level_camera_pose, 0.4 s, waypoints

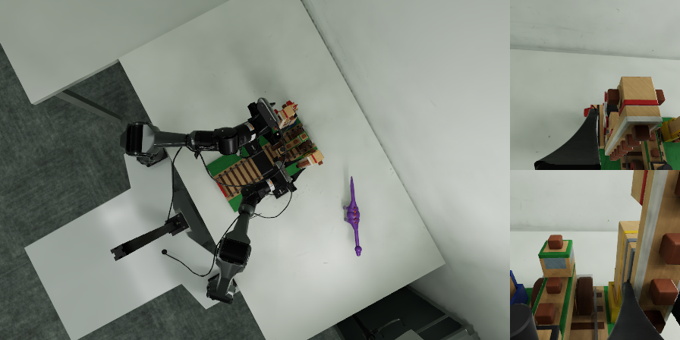R 175 1226 71, 84 20 50, 51 -1 -86, 31. L 78 1024 213, 69 58 43, 53 0 -85, 79. Camera 1331, 0 100 4, 100 0 0
R544806268584520550551499414031 L520756303569558543553500415079

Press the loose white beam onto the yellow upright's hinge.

R546805268585516550551500414000 L520756303569558543553500415080
